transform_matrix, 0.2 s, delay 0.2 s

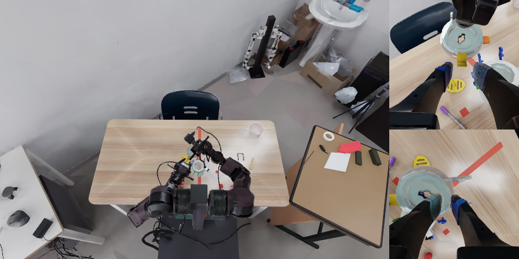R 371 25 182, 42 23 -88, 77 -60 21, 11. L 293 73 172, 89 -39 -24, -44 -86 -26, 26. Camera -195 22 1337, 51 1 -86, 2 -100 0
right matrix: 0.481 0.767 0.424 0.371 0.763 -0.605 0.228 0.025 0.432 0.214 -0.876 0.182; gripper: 0.011
left matrix: 0.110 -0.443 0.890 0.293 -0.335 -0.860 -0.386 0.073 0.936 -0.255 -0.243 0.172; gripper: 0.026

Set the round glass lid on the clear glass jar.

right matrix: 0.450 0.859 0.243 0.346 0.844 -0.498 0.198 0.011 0.291 0.116 -0.950 0.168; gripper: 0.000
left matrix: 0.318 -0.440 0.840 0.267 -0.345 -0.879 -0.330 0.105 0.883 -0.185 -0.431 0.177
